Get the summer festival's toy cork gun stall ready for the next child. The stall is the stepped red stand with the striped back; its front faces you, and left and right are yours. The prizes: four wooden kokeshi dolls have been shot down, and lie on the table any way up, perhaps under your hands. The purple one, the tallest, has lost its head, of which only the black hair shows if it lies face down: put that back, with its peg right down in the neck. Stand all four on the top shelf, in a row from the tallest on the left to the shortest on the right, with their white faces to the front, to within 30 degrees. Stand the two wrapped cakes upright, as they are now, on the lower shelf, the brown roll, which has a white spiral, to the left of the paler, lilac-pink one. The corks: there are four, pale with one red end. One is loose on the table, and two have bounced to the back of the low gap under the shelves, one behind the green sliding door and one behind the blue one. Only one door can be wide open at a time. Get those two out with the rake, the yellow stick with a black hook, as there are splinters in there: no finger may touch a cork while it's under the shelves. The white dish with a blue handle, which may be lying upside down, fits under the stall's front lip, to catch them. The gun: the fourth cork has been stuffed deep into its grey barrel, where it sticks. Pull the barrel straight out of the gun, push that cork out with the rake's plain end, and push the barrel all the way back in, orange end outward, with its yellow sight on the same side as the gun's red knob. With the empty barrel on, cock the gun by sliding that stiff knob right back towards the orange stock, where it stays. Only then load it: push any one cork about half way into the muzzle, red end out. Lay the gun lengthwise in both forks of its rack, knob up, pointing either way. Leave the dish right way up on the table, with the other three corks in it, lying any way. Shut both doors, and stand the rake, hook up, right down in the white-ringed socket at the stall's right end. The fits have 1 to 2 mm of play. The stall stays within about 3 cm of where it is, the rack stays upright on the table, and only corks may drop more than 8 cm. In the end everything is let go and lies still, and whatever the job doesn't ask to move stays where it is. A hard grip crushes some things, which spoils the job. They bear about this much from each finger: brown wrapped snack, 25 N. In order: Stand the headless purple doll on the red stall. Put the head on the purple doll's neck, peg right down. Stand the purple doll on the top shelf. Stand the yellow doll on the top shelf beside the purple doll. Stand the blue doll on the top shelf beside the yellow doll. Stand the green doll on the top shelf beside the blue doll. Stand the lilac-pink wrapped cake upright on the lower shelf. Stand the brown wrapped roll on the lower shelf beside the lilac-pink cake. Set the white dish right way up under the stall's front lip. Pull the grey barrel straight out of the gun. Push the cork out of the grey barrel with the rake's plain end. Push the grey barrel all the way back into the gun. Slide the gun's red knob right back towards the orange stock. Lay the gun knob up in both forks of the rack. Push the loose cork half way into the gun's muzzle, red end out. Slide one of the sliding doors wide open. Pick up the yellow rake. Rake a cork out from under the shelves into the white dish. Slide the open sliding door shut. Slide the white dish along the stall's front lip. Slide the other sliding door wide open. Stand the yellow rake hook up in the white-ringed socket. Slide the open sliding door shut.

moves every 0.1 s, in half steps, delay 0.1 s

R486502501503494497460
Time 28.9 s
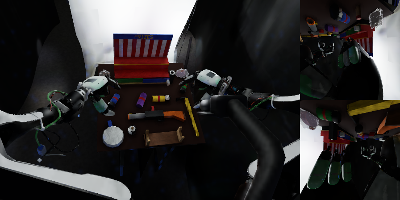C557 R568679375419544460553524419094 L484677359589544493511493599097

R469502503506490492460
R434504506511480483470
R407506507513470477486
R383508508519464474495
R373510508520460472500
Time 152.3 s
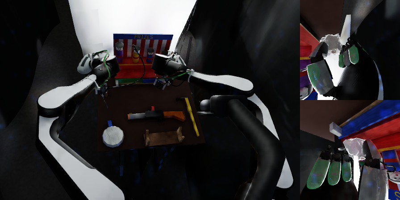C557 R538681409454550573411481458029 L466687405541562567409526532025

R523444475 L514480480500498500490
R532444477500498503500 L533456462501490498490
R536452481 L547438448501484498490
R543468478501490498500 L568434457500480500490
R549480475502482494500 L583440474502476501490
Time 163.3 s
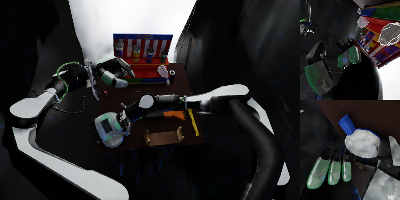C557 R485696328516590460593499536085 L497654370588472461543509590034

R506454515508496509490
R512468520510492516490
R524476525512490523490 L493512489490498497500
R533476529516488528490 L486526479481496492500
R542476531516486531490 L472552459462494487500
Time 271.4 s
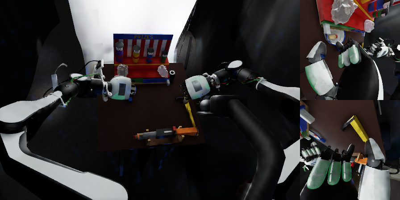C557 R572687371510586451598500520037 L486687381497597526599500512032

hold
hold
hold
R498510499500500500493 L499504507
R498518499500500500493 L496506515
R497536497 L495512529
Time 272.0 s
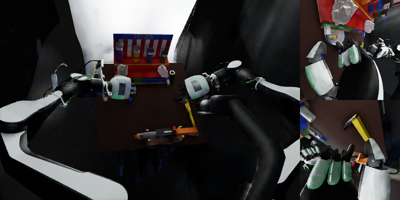C557 R571687371509587451598501520037 L485687382497597526599500513032

R497548497 L494518539
R498552496 L501518537
R498548496 L507516529
R500538497 L532510518
R498528499 L551504510
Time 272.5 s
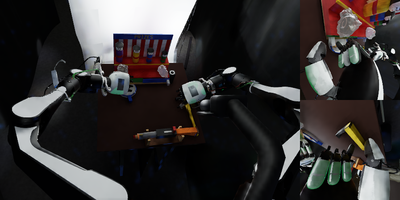C557 R570696371509587451598501521036 L483690389496596526599500514032

R498516499 L572500507
R500514500 L585500507
R500514500 L566500504
R500516500 L569500504
R500516500 L572502504
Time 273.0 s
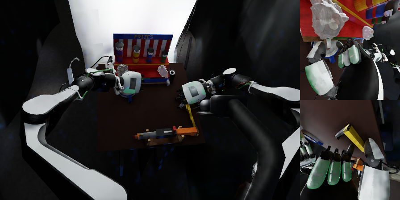C557 R570697371508586450598503520036 L496690392496597526599500514032

R500514500 L562500504
R500514500 L561500501
R500514500 L553500502
R502514501 L550500502
R500516500 L547500499
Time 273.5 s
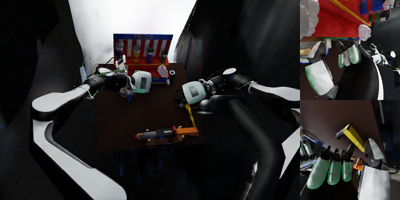C557 R570697371507586450598503520036 L507690393496596526599500514032

R502514501 L540500499
R502514501 L532500498
R502514501 L527500499
R502514501 L524500499
R502514501 L524500499
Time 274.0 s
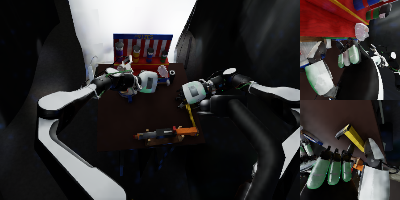C557 R570697371507586450598503520036 L513690394496596526599500514032

R500516500 L521502499
R500516500 L521500499
R502514501 L515500497
R502514501 L513500497
R500514503 L513500497
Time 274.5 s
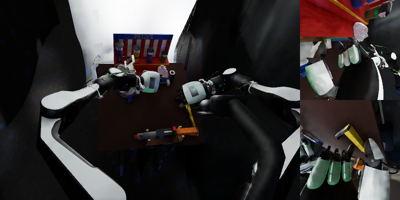C557 R570697371507586450598503520036 L515691395496596526599500515032

R500516503 L511500496
R502516501 L512500494
R500514500 L512500494
R500514500 L511500496
R500514500 L511500496
R500514500 L511500496
R500514503 L510500498
R500514503 L508500496
R502516501502500494467 L502498488
R500516500502498494467 L495494483
R494512501503500497479 L493486464
R486510499502498501491 L489478450
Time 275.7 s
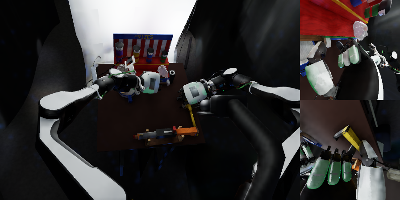C557 R573698371510586450598500520014 L516690393496596527599501514032

R488510498502498501491 L485480455497496497500
R488508498500498500491 L474486471496490499500
R488502498 L466496491485472490500
R487494500 L467504499475460480500
R487474497 L470510499466452469500
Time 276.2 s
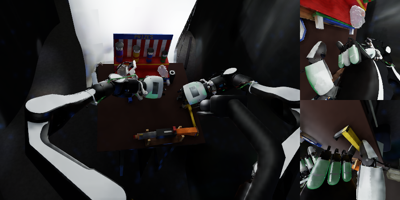C557 R573698371510586450598500520014 L519686383504598518598493519032

R490456497 L473516496461448466500
R496444499 L471518497458446466500
R507442503 L471520495457446468500
R512460504 L471520495460448467500
R512478504 L472520493460448467500
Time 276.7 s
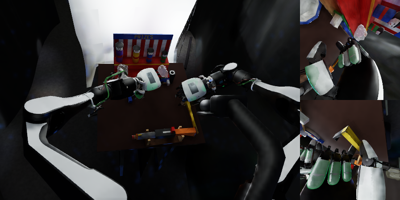C557 R569691371511586450598500521014 L519688381531595494579478557032

R512492502 L474520491458450469500
R508494499 L476518491458452469500
R508494499 L478516492461454469500
R507494501 L479516491461454469500
R507496501 L478514492469464478500
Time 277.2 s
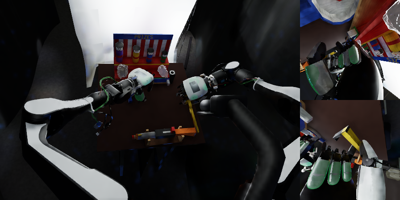C557 R570689371511587451598500521014 L519691379566573483539485591032

R504498501 L479510494477474484500
L480506499488486493500
L479504504496494499500
L478502505
L478504505
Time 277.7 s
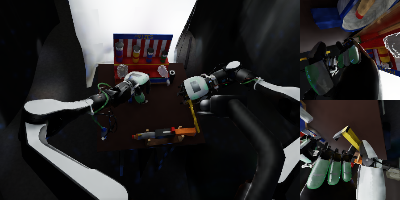C557 R571688371511587451598500521014 L519692378576563484525495597032

L478502505
L478502505
L482502503
L487502503
L494502501
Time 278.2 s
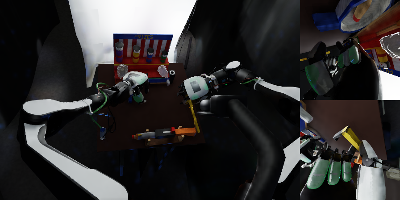C557 R571688371511586451598500521014 L517693378576563484524495597032

hold
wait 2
R507496503496500499491 L499494494510506503500
R517494508491500495491 L499490489518512507500
R529486515483504492491 L501476473532526508500
R533480519476508491491 L504464460544538510500
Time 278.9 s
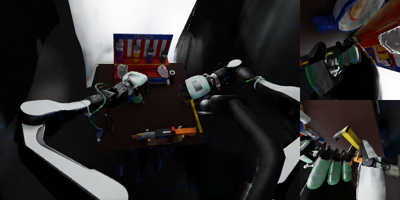C557 R574687371513583446598498520014 L516692377572568485531488595031

R516480518475516495491 L505454453548548511500
R501484518478524498491 L503448451545552511500
R473492514483534502491 L500442459546554514500
R452496512485542506491 L495440465546554517500
R432504504485548506491 L496438473545554518500
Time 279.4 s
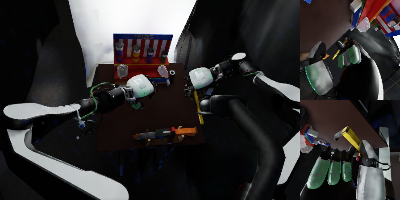C557 R577684374504571430600497503014 L518683366559579484565465567031

R424508498485550506491 L498440477542554518500
R415514490487544503491 L502446478540556520500
R407514484489538501491 L507450475536558522500
R398512479493524499491 L510460469532558524500
R392508477497512500491 L513466464531560525500
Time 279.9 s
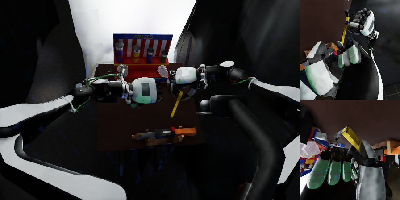C557 R556685374472562427593499463014 L519672357533594488594468510031

R386500479504500501491 L510476462527560530500
R376494479507494501491 L507482462522558533500
R396490482509490502491 L506488474517544527500
R420490487509490502491 L507490482512532520500
R455494492504494501491 L506494489507516511500
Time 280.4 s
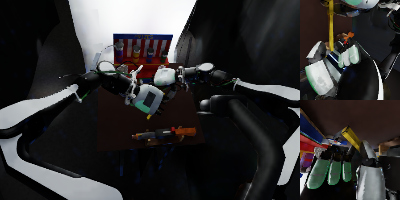C557 R533685370472564429593500463014 L518669349504600498594495466031

R481498498 L508494493503508503500
R494500501 L507496495
L504498498
L504498498
L504498498
hold
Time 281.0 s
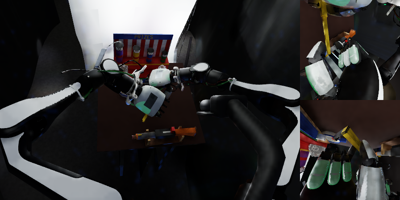C557 R529685369473565429594500465014 L518668349501600500592499461031

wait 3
L499510494
L498522490
L496530486
L494530488
L495526491
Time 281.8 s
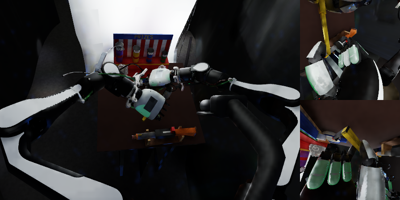C557 R529685369473565429593500464014 L519671347501600500591499460031

L495520493
L495518493
L495512496
L497512495
L497514497
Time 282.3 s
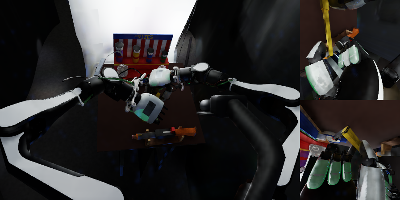C557 R529685369473565429593500464014 L518675345501600499592499460031

L495516496
L497512497
L498506499
hold
hold
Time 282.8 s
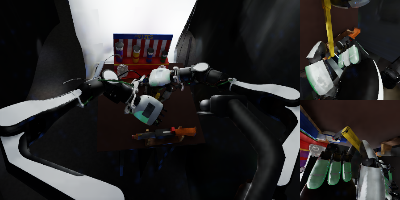C557 R529685369473565429593500464014 L518677344501600499592499460031

hold
L499500502498500499470
L500500500498500499470
L500500500500500500481
L500500500500500500495
L498500499500500500495
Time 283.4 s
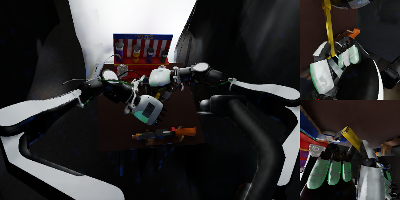C557 R529685369473565429594500465013 L518677345502600499592498460009

L497500500500500500495
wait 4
R500500500500500500525
R500500500500500500525
R500500500500500500519
R500500500500500500512
R500500500500500500508
R500500500500500500506
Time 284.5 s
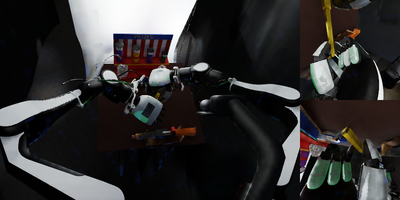C557 R529685369473565429593500464026 L518677345502600499592498460009

R500500500500500500505
R500500500500500500505
R500500500500500500505
R500500500500500500505
hold
R500490503
R502478504
R504460511
R507448516
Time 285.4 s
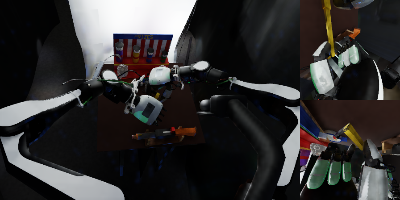C557 R529682370473565429593500464028 L518677345502600499592498460009

R510458519502498504500 L495502496503490500495
R510474516501498506500 L489502494506482499495
R511496514497496513500 L476504488513464500495
R511510514495492522500 L463506488517450501495
R508526509490492531500 L459512500520442504495
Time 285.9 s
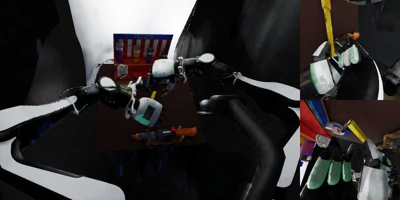C557 R530674373471564429594506466028 L517678344502600504596499471009

R503536500489488535500 L459516516519438505495
R505534497492490532500 L473518524512452504495
R508528499496494527500 L487518523505468504495
R506516499497498516500 L497510513502486501495
R503510497 L502506504
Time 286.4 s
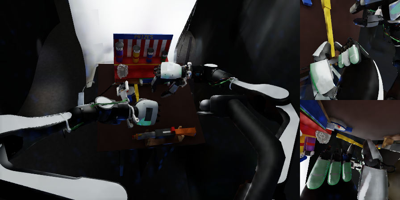C557 R532680375459552425591530472028 L511681349496598517599502513009

R498506496 L504502498
R497502495
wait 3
L500500503
L501500506
L500502510498502499495
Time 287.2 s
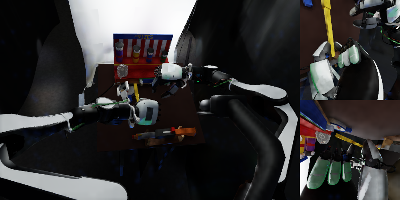C557 R532681375459551424591531472028 L511681349496598517599502513009

L497504516
L497502516
L499502517
L500502516500502497495
L499502514
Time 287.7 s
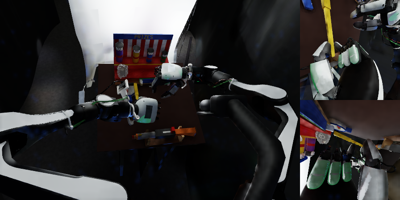C557 R532681375459551424591531472028 L511682351497599516599501512009

L499504514
L497504516
L499504514
L499506514
L500508513
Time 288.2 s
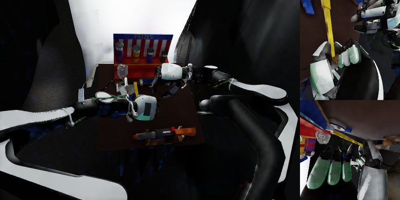C557 R532681375459551424591531472028 L510683354498599516599501512009

L500508510
L501510508
L499512507
L499512507
L499512507502500501495
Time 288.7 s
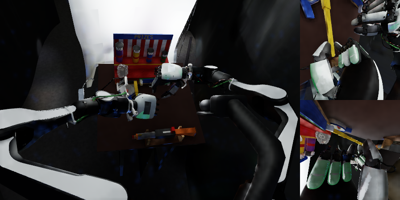C557 R532681375459551424591531472028 L510685357498599516599500512009

L500512510
L499510507
L497506510
L497504513502500501495
L497502513
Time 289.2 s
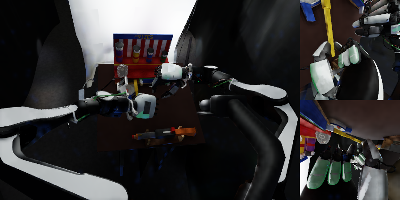C557 R532681375459551424591531472028 L510687359497598517599501511009

L499502514503500500495
L497502516503500500495
L497502513
L498502512503498500496
L500502510
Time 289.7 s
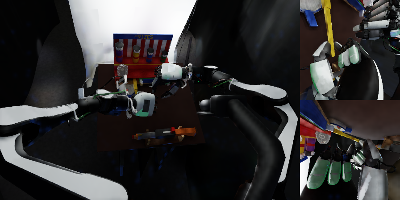C557 R532681375459551424591531472028 L509687362497598519599501512009

L499502507
L499500504
hold
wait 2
L494502508502506501496
L491504514503510503496
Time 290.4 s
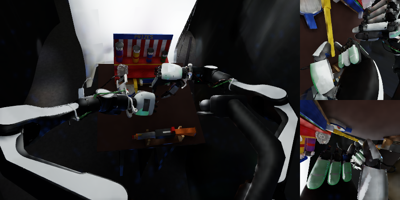C557 R532681375459551424591531472028 L510688363497598520599500511009

L483506530504518501496
L479508542506524499496
L475508550506524499496
L477508551506520499496
L488506550506514499496
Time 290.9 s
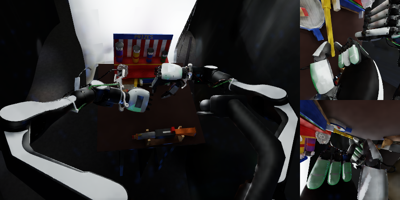C557 R532681375459551424591531472028 L505689370500597523600501495009

L494504549503508500496
L499502548
L501502550
L501502550503500500496
L501502550
